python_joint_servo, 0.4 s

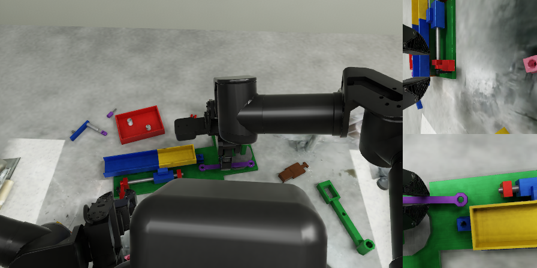R joints -91 -16 104 -95 -34 68 49, 446 -29 44, 0 -1 -100, 99 13 0, 11. L joints -103 68 -159 -153 -95 33 -84, 312 235 98, 68 15 -72, -22 98 0, 34. Camera -20 18 833, 59 2 -81, 4 -100 0
right.servo_j([-1.591, -0.277, 1.810, -1.658, -0.589, 1.181, 0.857])
right.gripper.move(0.011)
left.servo_j([-1.801, 1.181, -2.775, -2.675, -1.667, 0.568, -1.466])
left.gripper.move(0.034)

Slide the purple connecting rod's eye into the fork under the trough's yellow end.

right.servo_j([-1.582, -0.273, 1.815, -1.647, -0.585, 1.176, 0.852])
right.gripper.move(0.000)
left.gripper.move(0.035)
